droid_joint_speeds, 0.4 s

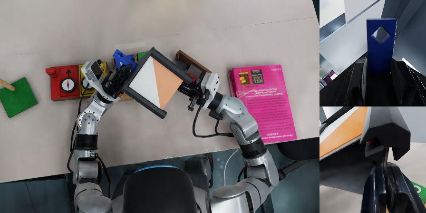R joints -22 -40 5 -17 59 22 30, 316 -55 187, 54 84 11, 84 -51 -21, 3. L joints -38 19 -5 20 -92 31 -49, 352 47 235, 38 -61 69, -74 26 63, 26. Camera 81 0 921, 22 -2 -97, -10 -100 0

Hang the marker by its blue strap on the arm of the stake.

[0.01, -0.01, 0.00, -0.02, 0.01, 0.01, -0.01, 0.76, 0.01, 0.00, 0.00, -0.01, -0.01, 0.00, 0.01, 0.86]
